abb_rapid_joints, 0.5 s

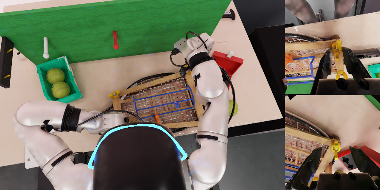R joints -91 -38 85 62 28 65 71, 347 -222 63, 0 0 -100, 52 -85 0, 71. L joints -92 55 -95 -49 14 9 -74, 149 65 61, 1 0 -100, 7 100 0, 24. Camera 59 -4 692, 31 -4 -95, -11 -99 0
T_ROB_R: MoveAbsJ [-90.5,-38.0,85.3,61.8,28.0,64.9,70.9], vmax, fine, tool0;
T_ROB_R: g_MoveTo 70.8;
T_ROB_L: MoveAbsJ [-91.7,55.4,-95.2,-48.5,13.9,9.1,-73.8], vmax, fine, tool0;
T_ROB_L: g_MoveTo 23.9;

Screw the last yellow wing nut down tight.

T_ROB_R: MoveAbsJ [-91.3,-47.6,88.8,44.6,25.4,50.6,72.7], vmax, fine, tool0;
T_ROB_R: g_MoveTo 71.7;
T_ROB_L: MoveAbsJ [-97.8,52.4,-96.5,-36.2,26.7,-41.5,-62.2], vmax, fine, tool0;
T_ROB_L: g_MoveTo 0.0;
